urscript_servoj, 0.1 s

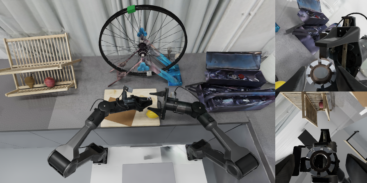R joints 24 60 -45 89 46 39, 200 -21 251, 31 94 -15, -71 13 -70, 72. L joints -33 65 -54 -77 42 43, 201 -6 254, 26 -94 -24, -68 -35 64, 39. Camera -125 47 904, 51 0 -86, -3 -100 -2
servoj([0.4241, 1.0431, -0.7924, 1.5598, 0.8072, 0.6764]) # right
rq_move(71) # right
servoj([-0.5822, 1.1422, -0.9500, -1.3493, 0.7293, 0.7514]) # left
rq_move(156) # left

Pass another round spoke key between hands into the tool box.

servoj([0.4233, 1.0431, -0.7924, 1.5599, 0.8084, 0.6761]) # right
rq_move(79) # right
rq_move(255) # left
